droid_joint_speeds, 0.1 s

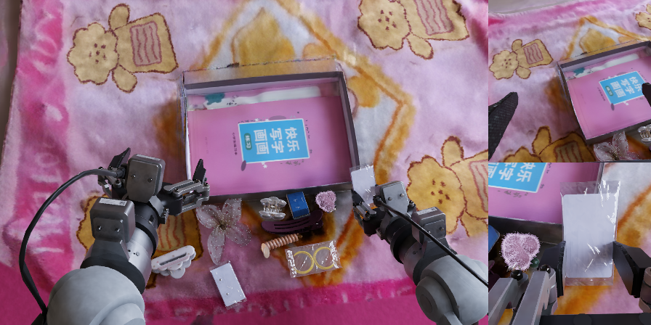R joints -74 67 8 101 21 -31 8, 462 -115 39, 70 23 -67, 31 -95 0, 42. L joints 86 -45 -22 -137 -53 34 -33, 430 212 264, 82 -12 -56, -14 -99 0, 100. Camera 94 94 1064, 38 1 -93, 2 -100 0

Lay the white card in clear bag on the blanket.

[0.52, -0.44, -0.43, 0.50, 1.37, -0.83, 1.13, 1.00, 0.00, 0.00, 0.00, 0.00, 0.00, 0.00, 0.00, 0.00]
